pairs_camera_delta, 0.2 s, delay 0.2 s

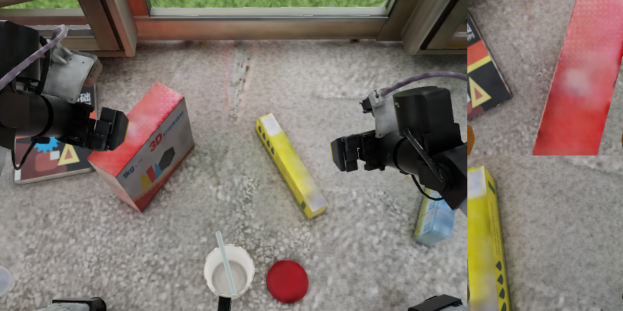R 247 -26 688, -17 -18 97, 97 -22 13, 94. L -237 -59 600, 15 -6 99, 96 25 -13, 94. Camera 800, 0 -44 -90

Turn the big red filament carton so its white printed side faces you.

R: position x=-53 y=+6 z=+45 rotation rx=+2.8 ry=-2.0 rz=-3.6 | L: position x=+32 y=-10 z=+18 rotation rx=+1.1 ry=+4.8 rz=+7.3
